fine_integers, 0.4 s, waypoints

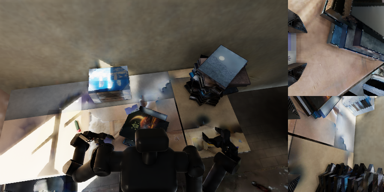R 264 -450 306, 75 30 -59, 36 -93 -2, 103. L 212 292 38, -9 -66 -74, -99 13 0, 63. Camera -101 36 1538, 46 -1 -89, 1 -100 1
26351,-44978,30626,-26055,-4747,-13213,10300,21184,29162,3763,16551,-18927,6360,6270

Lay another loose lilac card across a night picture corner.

26351,-44978,30626,-26055,-4747,-13213,10300,21144,29165,6271,16551,-18927,6360,5774
